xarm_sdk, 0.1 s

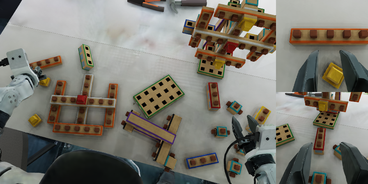R 296 -278 142, 90 29 -32, 30 -95 -1, 39. L 333 400 59, 63 39 -67, 52 -85 -1, 28. Camera 90 -33 687, 37 9 -92, 24 -97 0
right.set_servo_cartesian([295.6, -277.6, 142.0, -178.3, -71.4, 16.1])
right.set_gripper_position(403)
left.set_servo_cartesian([333.4, 399.5, 58.8, -179.2, -48.2, 30.6])
left.set_gripper_position(290)

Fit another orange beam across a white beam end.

right.set_servo_cartesian([295.6, -277.8, 142.0, -178.4, -71.4, 16.1])
left.set_servo_cartesian([338.4, 398.5, 64.9, -180.4, -49.2, 31.3])
left.set_gripper_position(283)
